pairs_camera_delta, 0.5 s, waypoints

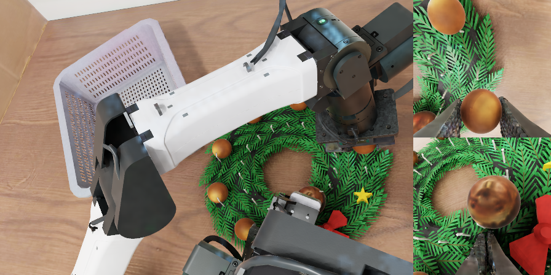R 138 136 698, 41 -38 83, 90 33 -29, 0. L 231 7 661, 43 41 80, 90 -12 -42, 33. Camera 699, -39 -48 -79

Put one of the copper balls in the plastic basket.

R: position x=+2 y=+4 z=+2 rotation rx=-3.9 ry=+0.3 rz=+0.5 | L: position x=-9 y=-6 z=-3 rotation rx=-0.1 ry=+0.5 rz=-0.9 grip=-6
